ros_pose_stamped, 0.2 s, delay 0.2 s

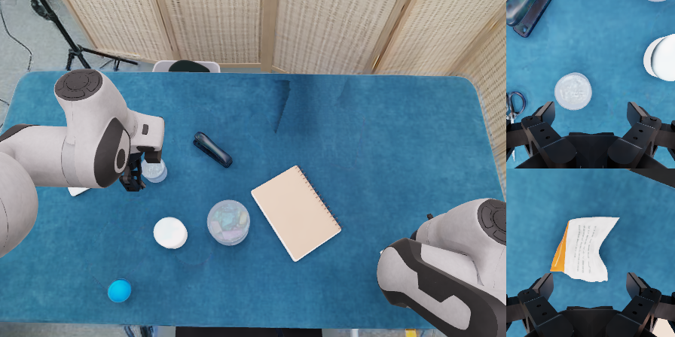R 324 -367 83, 0 1 -100, -33 94 0, 85. L 517 228 114, -1 -1 -100, -100 0 1, 85. Camera 212 -27 884, 37 0 -93, 1 -100 1
right_pose: {position: {x: 0.3237, y: -0.3675, z: 0.0832}, orientation: {x: -0.166, y: 0.986, z: 0.002, w: 0.001}}
right_gripper: {position: 0.0850}
left_pose: {position: {x: 0.5170, y: 0.2279, z: 0.1136}, orientation: {x: 0.707, y: -0.707, z: -0.001, w: 0.007}}
left_gripper: {position: 0.0849}

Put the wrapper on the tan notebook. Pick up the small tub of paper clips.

right_pose: {position: {x: 0.3079, y: -0.3831, z: 0.0862}, orientation: {x: -0.088, y: 0.996, z: 0.001, w: 0.002}}
left_pose: {position: {x: 0.5343, y: 0.2265, z: 0.0988}, orientation: {x: 0.710, y: -0.704, z: -0.001, w: 0.002}}
